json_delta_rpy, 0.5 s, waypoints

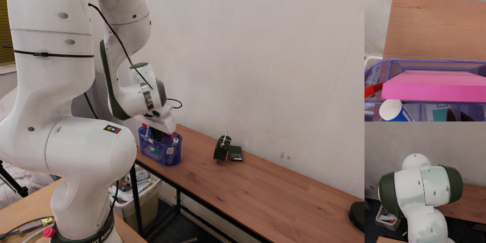R 424 186 93, 24 0 -97, 0 -100 0, 2. Camera -136 -374 616, 69 54 -48, 62 -79 0

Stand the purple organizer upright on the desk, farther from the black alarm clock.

{"arm": {"position": {"x": 1.0, "y": 0.9, "z": -1.6}, "rotation": {"roll": 0.0, "pitch": -0.2, "yaw": 0.1}, "grip": 0.00}}
